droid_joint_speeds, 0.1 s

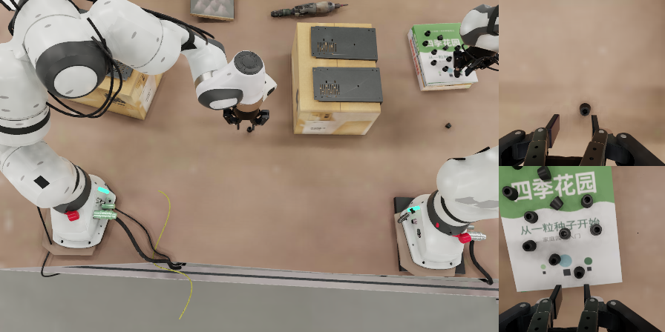R joints -5 8 -9 -139 2 146 -15, 466 -640 100, -3 0 -100, 1 -100 0, 32. L joints -41 26 -20 -127 16 149 -73, 259 49 44, -1 1 -100, 2 -100 -1, 44. Camera -278 22 1205, 33 1 -94, 5 -100 1

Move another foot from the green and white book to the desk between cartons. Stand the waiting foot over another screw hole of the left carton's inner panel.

[0.00, 0.00, 0.00, 0.00, 0.01, 0.01, -0.01, 0.63, -0.01, 0.00, 0.01, 0.00, -0.01, 0.00, 0.00, 0.50]
